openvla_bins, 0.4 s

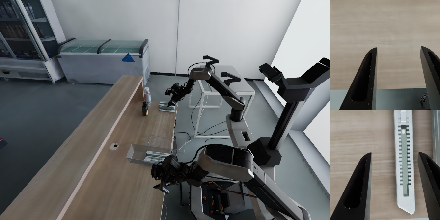R 30 -46 1295, -64 52 56, 19 -60 78, 35. L -44 356 721, -70 47 53, 17 -62 77, 33. Camera 864, 0 -78 -62

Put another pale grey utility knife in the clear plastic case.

129 126 137 128 128 128 85 128 128 128 128 128 128 81
